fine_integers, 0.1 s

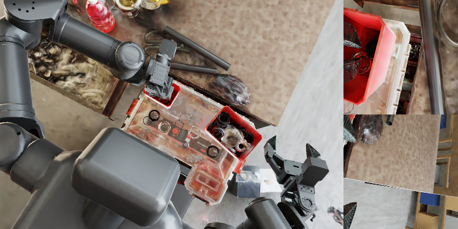R 378 -342 183, 78 21 -58, 27 -96 2, 95. L 308 87 47, -6 -2 -100, 24 -97 0, 18. Camera 148 -50 1061, 12 7 -99, 50 -87 0
37783,-34206,18333,-26786,-3743,-13748,9460,30783,8660,4701,31052,3798,-1014,1811

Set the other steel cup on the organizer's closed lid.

37783,-34206,18333,-26786,-3743,-13748,9460,30688,8623,4090,31055,3762,-1040,1901
